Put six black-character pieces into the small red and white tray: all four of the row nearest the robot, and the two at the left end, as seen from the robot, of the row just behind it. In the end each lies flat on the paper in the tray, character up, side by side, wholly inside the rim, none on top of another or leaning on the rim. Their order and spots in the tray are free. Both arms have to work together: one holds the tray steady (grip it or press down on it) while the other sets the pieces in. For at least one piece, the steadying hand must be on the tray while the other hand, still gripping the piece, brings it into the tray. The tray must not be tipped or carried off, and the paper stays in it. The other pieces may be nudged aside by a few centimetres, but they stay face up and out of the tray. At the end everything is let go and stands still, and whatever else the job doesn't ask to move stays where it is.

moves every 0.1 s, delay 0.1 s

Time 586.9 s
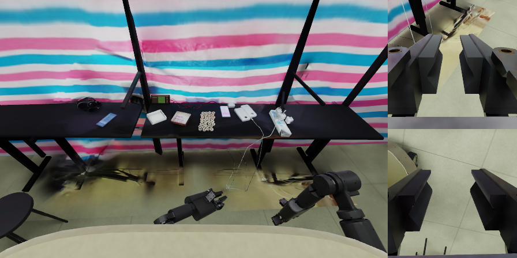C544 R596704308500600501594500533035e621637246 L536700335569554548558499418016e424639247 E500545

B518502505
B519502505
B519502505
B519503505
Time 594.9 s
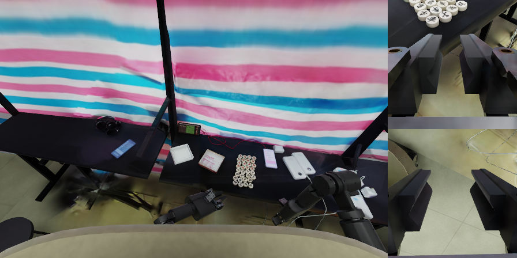C545 R596704309500600501595500532035e619637246 L536700337570554547557499418016e423639250 E500545

B520502505
B520502505
B520502505
B519502505
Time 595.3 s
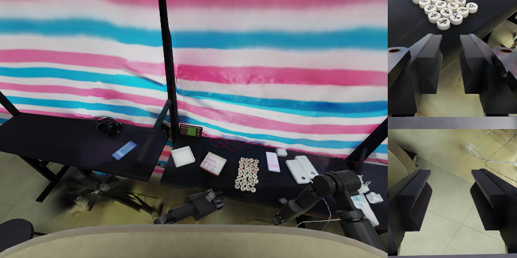C544 R597702313500600501595500532035e620636249 L537699341570554547557499418016e424637254 E500545

B519503505
B519503505
B519503505
B519502506
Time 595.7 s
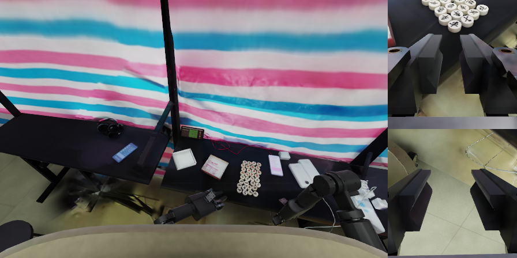C545 R593705309500600501595500532035e617639246 L534702337570554547557499418016e421640250 E500545

B519502506
B519502505
B519502505
B519502505
